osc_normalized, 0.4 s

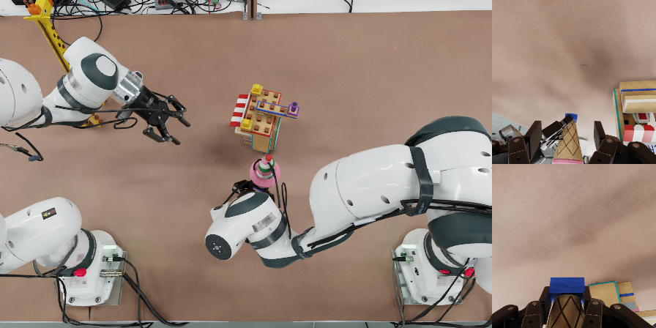R 198 -13 75, 62 -31 -72, 48 88 4, 40. L 332 227 186, -32 -63 -70, 91 -42 -4, 63. Camera -89 23 1038, 35 1 -94, 0 -100 -1

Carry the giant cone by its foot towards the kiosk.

[0.020, 0.217, -0.051, -0.003, -0.007, 0.082, 1.00, -0.120, 0.058, -0.099, -0.002, -0.007, 0.006, -0.41]
